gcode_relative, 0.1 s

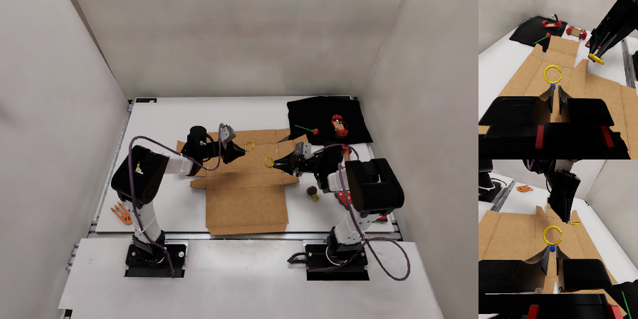R 295 -118 136, 16 99 -4, 96 -15 25, 10. L 367 11 124, 35 -92 -18, -93 -36 3, 10. Camera -209 2 946, 54 2 -84, 1 -100 -2

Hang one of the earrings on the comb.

T1 G91 G1 X-0.3 Y0.3 Z0.1 A0.0 B0.0 C0.0 S0.0
T2 G91 G1 X-0.1 Y0.8 Z-2.3 A0.9 B2.0 C2.4 S0.0
